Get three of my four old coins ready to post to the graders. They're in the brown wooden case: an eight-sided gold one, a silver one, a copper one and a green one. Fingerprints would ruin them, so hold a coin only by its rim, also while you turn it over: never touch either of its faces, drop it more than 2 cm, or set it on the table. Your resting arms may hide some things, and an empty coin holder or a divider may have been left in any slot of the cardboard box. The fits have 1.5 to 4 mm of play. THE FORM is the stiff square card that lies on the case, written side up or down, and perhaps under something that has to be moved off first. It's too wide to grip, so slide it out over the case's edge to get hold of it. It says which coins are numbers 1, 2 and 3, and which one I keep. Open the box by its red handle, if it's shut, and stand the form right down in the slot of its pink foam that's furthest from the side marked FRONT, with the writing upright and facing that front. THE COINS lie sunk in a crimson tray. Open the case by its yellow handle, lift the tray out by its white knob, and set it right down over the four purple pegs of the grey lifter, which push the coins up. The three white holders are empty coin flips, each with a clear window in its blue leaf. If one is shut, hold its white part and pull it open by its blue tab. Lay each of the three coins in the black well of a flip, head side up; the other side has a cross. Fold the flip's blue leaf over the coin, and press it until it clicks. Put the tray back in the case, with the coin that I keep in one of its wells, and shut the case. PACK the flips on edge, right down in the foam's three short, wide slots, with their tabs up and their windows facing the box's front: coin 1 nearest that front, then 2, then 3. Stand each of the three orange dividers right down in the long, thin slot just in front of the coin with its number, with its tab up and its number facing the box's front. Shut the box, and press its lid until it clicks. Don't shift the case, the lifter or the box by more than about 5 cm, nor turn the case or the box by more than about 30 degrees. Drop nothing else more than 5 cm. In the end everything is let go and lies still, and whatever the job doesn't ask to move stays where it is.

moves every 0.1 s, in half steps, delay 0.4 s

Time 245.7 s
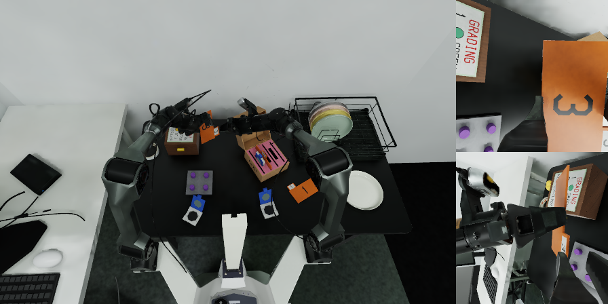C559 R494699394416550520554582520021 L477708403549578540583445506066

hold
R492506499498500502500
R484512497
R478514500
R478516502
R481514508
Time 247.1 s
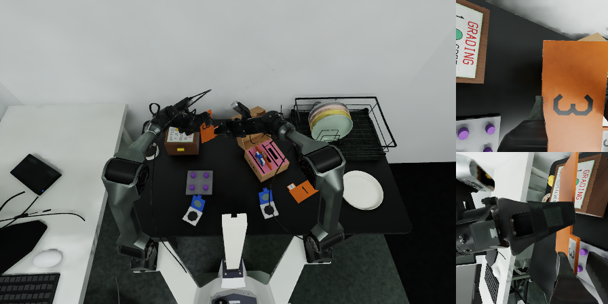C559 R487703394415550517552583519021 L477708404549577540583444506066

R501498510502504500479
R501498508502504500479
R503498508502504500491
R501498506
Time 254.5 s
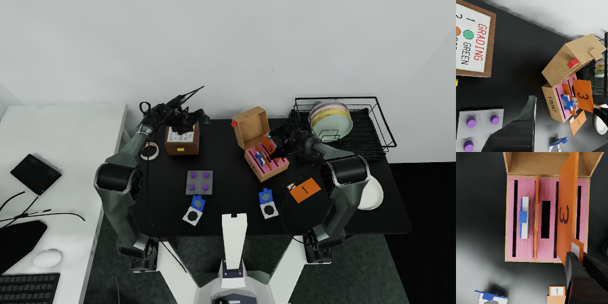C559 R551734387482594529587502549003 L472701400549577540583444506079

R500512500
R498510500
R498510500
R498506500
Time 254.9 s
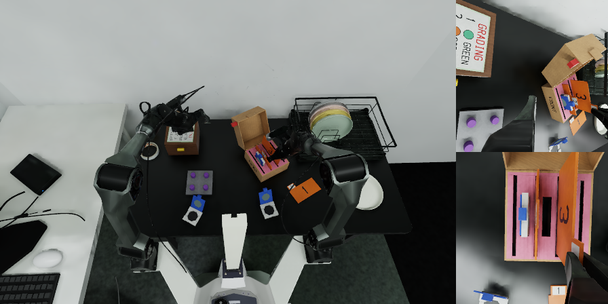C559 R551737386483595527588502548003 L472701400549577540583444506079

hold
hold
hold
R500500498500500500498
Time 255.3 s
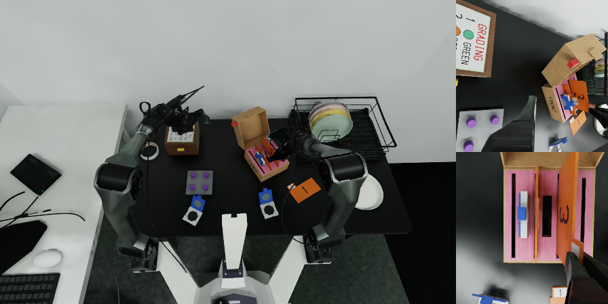C559 R551738386483595527588503547003 L472701400549577540583444506079

R502500498
R504500496
R505500493
R505500493
R505498493
R506496495
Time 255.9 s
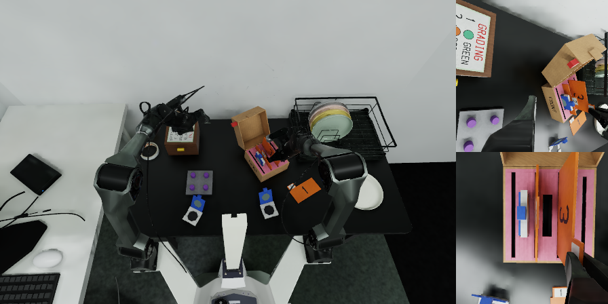C559 R552739386483595527588503547003 L472701400549577540583444506079

R504496496
R502498496
R500498498496500498498
R500500498494500497498
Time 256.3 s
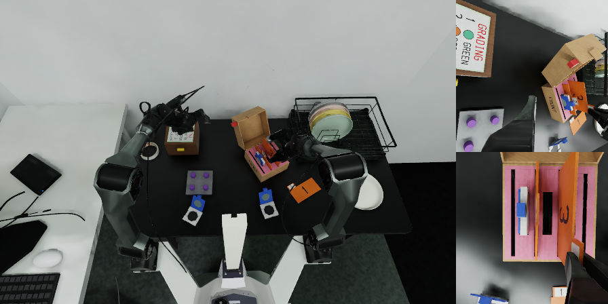C559 R552739386482595528588503547003 L472701400549577540583444506079

R498500500492500497498
R498500502489500495498
R496502502489500495498
R496502502491500495498
R498502500491498495498
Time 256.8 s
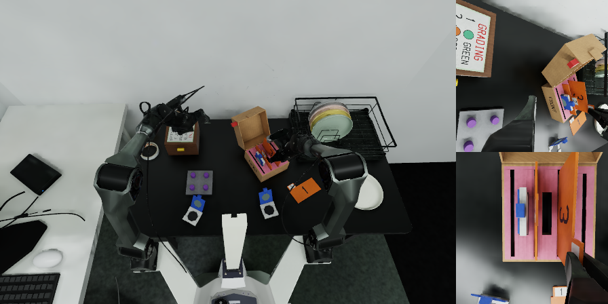C559 R552739386483595526589503546003 L472701400549577540583444506079

R498500500494498497498
hold
hold
hold
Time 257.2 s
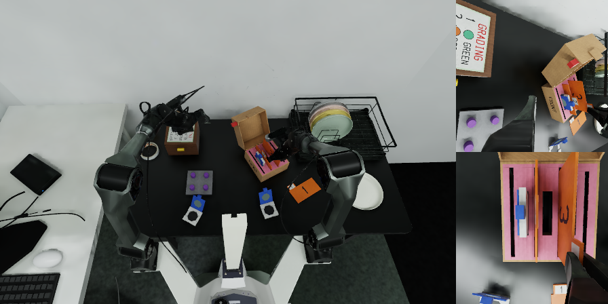C559 R552740386485596522589503546003 L472701400549577540583444506079

hold
hold
hold
hold
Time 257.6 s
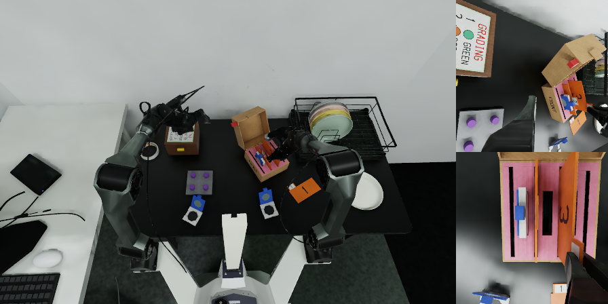C559 R552740387485597521589503546003 L472701400549577540583444506079

hold
R500506500
R498510502
R498518502500502500498
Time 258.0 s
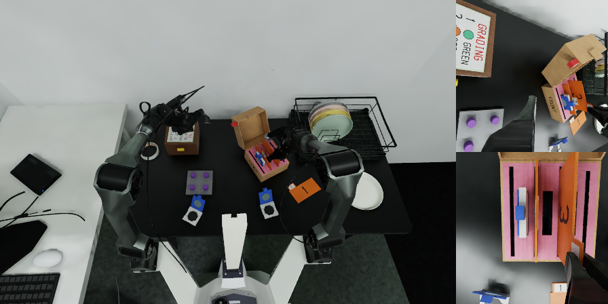C559 R552740387486597521588503546003 L472701400549577540583444506079

R498524502
R498520502
R498518502
R500518502
R500520502
R500516502
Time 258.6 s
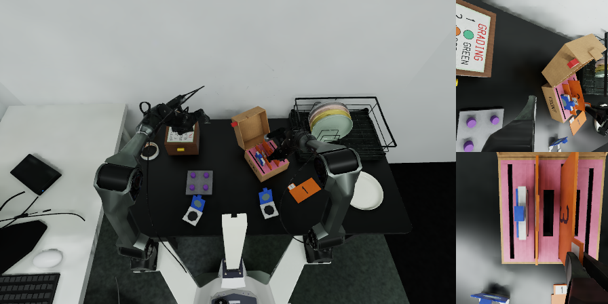C559 R551743387486597520589503546003 L472701400549577540583444506079

R498516502
R498516502
R498512502
R498506502
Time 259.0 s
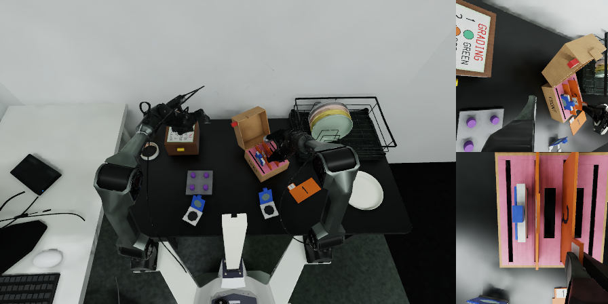C559 R551745387487597519589503546003 L472701400549577540583444506079

R498504500
R500504500
hold
hold
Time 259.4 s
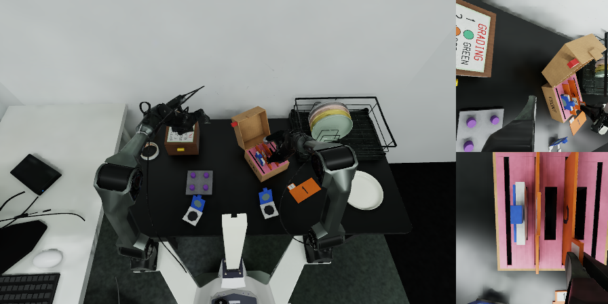C559 R551747387487597520589503546003 L472701400549577540583444506079

hold
R500502500500502502520
R500502500500502502520
R500502500500502500513
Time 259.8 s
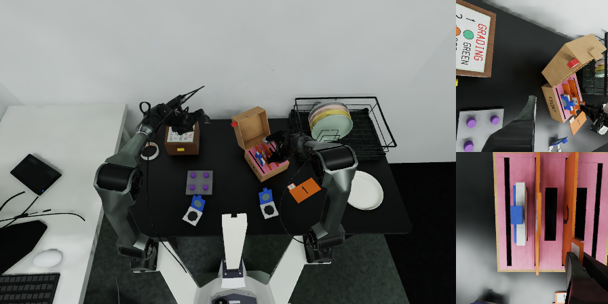C559 R551747387486597520589503546003 L472701400549577540583444506079

hold
R502496504
R500496502
hold
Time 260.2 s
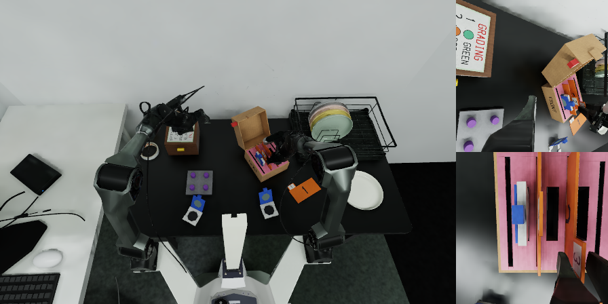C559 R551748387486597520589504546021 L472701400549577540583444506079

hold
hold
hold
hold
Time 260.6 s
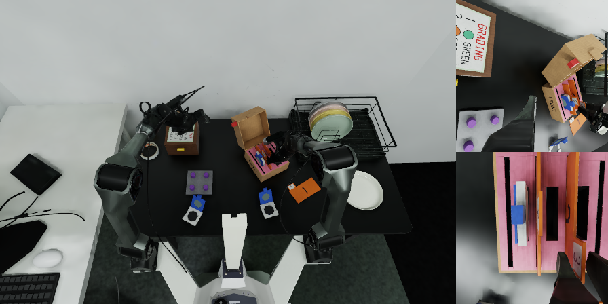C559 R551748387486597520589503545021 L472701400549577540583444506079

hold
hold
hold
hold
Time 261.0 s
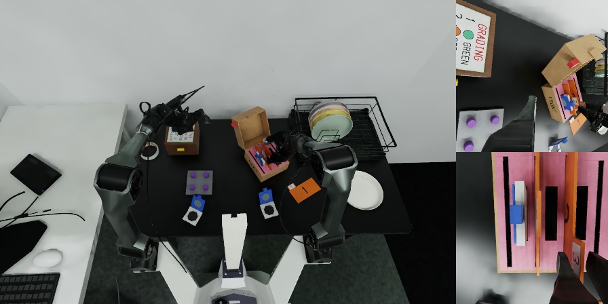C559 R551748387486597520589503545021 L472701400549577540583444506079

R504482498 L483520510499500508500
R508464495 L466542519499502516500
R498454502504502502500 L448558529498502524494
R489454509508504503500 L441564538498504526494
R483458516512508505500 L440562542498504526488
R468462525517510509505 L440560542498504526488
R455464536521512512505 L440558542498504524488
R448464547524514516500 L440558542498504524488
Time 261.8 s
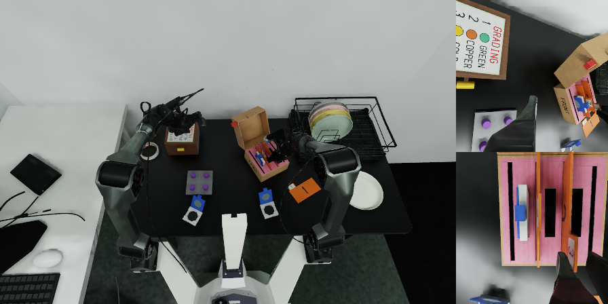C559 R551742387486597522590503544021 L466709403541583538588453506075

R463472539519512512500 L459540530499504516488
R461470538519512514500 L459540530499504516493
R453470538520514516500 L453542534500504518500
R444464545524516520500 L444550543500506522500
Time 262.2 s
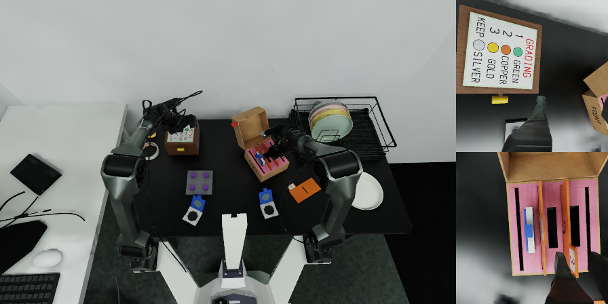C559 R545737391483594531592504539025 L456719409531588536594466504057

R457472536520512516500 L457538532499504516500
R457472534518510516500 L457540530499504516500
R451470533518510520500 L453542534500504518500
R443466537520514524500 L446548541500504520500
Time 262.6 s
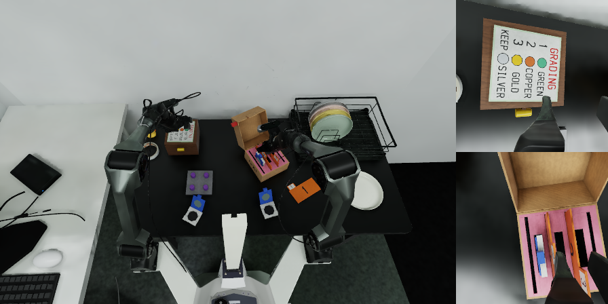C559 R538732397478589541594508533025 L448726414523591535597475502051

R433464538521516530500 L443548539500504520500
R427462539519518534500 L447546535500504518500
R443468531517514529500 L460534526499504514500
R440466530515514533500 L477518516501502508500
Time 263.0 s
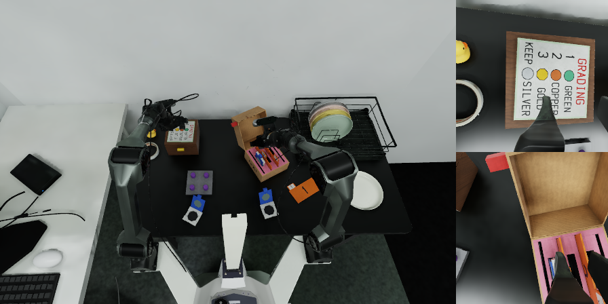C559 R530727401473582551595514529025 L441733420515593535599484500051

R434462528515516537500 L491506509
R450470525511512531500 L499500506
R446468523511512535500 L499500506
R440466522510512541500 L500502504
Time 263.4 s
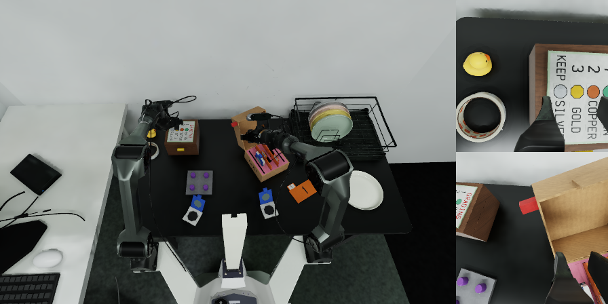C559 R520722406465572560594527523025 L434739424508594534600492499051

R432462522510514547500 L500502504
R428458521511512551500 L500502504
R431460516509510551500 L500500504
R435462514505510554500
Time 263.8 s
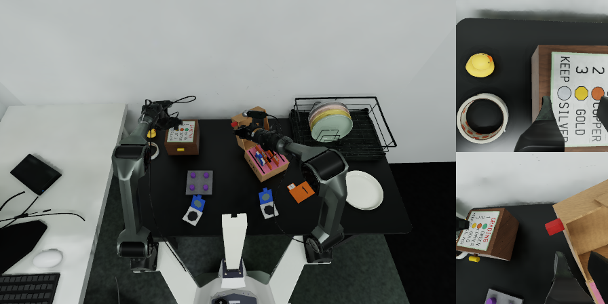C559 R511717409458561567589543517025 L434739424508594534600492499051

R441468511503510554500
R445472511501508550500
R463480507501504536500
R467482507499504534500
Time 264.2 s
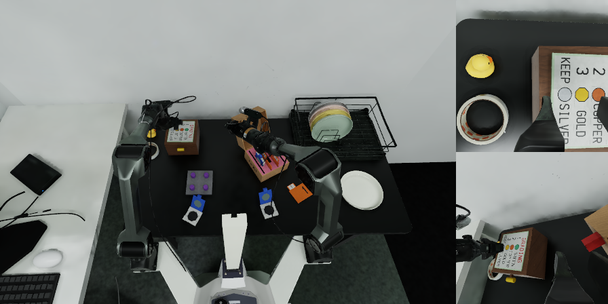C559 R500711412448545572575565512025 L434739424508594534600492498051

R468484505499502534500
R470486505501502532500
R472488503499502530500
R476492502499502528500
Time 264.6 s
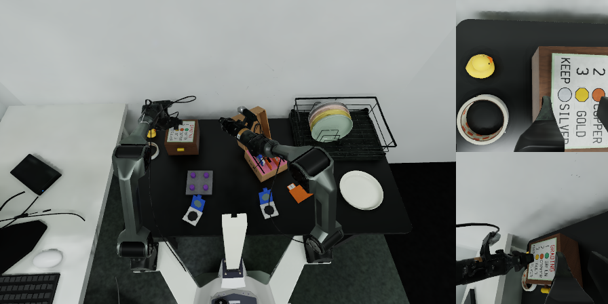C559 R493708413442534574558581509025 L434739424508594534600492498051

R478492502499502528500
R480492504500500526500
R480492502498500526500
R480494502497500528500
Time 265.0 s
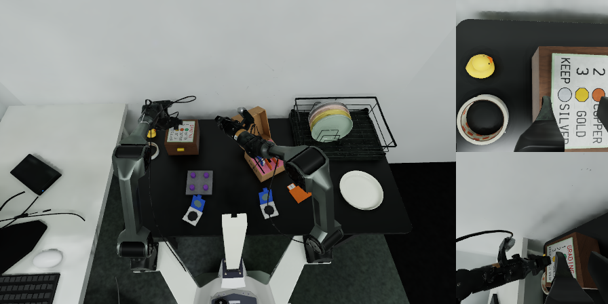C559 R489707413439526575544590505025 L434739424508594534600492498051

R484494501498500522500
R490494501501500512500
R496496500503500506500
R498496502
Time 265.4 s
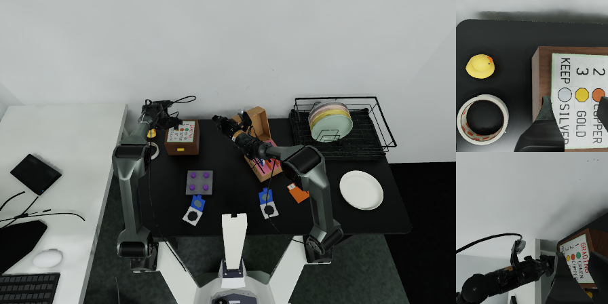C559 R486707414437519575531595502025 L434739424508594534600492498051

R498496502
R498496502
hold
hold
